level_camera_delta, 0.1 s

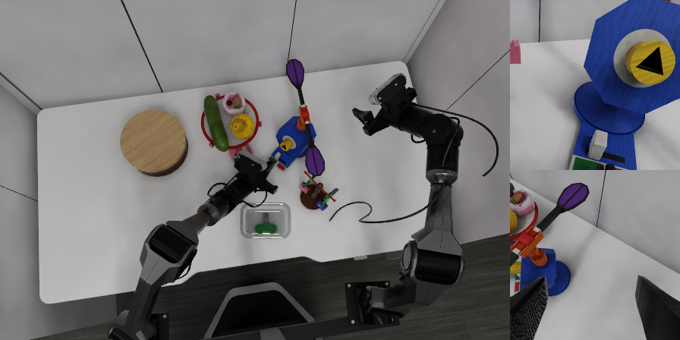R 270 940 428, -45 67 59, 76 -7 65, 69. L 46 1217 356, 62 48 63, 77 -19 -61, 0. Camera 1257, 0 96 27, 100 0 0

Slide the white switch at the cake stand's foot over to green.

R500500500500500500501 L498498502500487499500
